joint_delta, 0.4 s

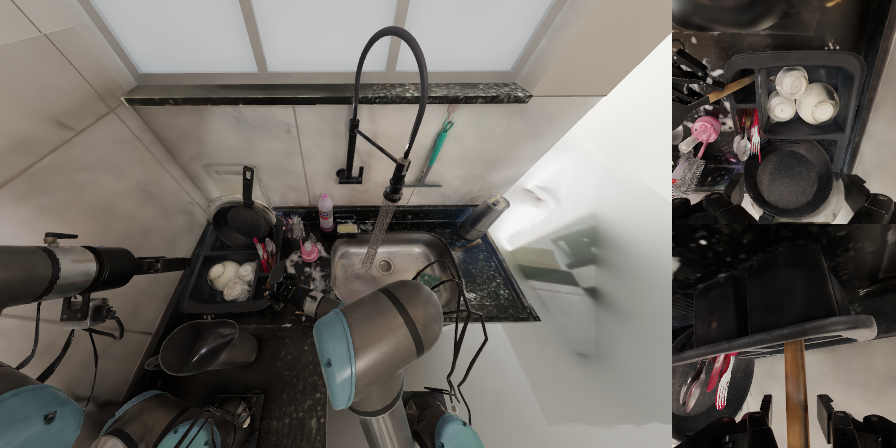R joints 114 -49 127 -246 -49 0, 398 213 169, 40 90 -15, -90 42 14, 43. L joints 73 -126 112 -102 -82 -16, 369 371 424, 46 0 -89, -1 100 0, 88. Camera 176 -30 853, 58 0 -82, -1 -100 0

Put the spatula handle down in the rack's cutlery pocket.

R445460581471554484509
